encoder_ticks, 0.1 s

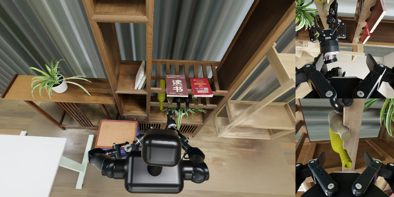R joints 27 -3 39 59 41 6 25, 535 -129 -365, 96 16 -21, -21 -3 -98, 87. L joints -21 22 -14 -101 -33 -18 -19, 333 -9 -275, 67 -74 -2, 6 3 100, 87. Camera -111 30 897, 52 2 -85, 5 -100 0
2351,2009,2489,2716,2518,2121,2334,87,1807,2301,1884,904,1676,1841,1835,87

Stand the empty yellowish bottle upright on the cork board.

2368,2016,2484,2725,2529,2081,2326,87,1807,2301,1884,904,1676,1841,1835,87
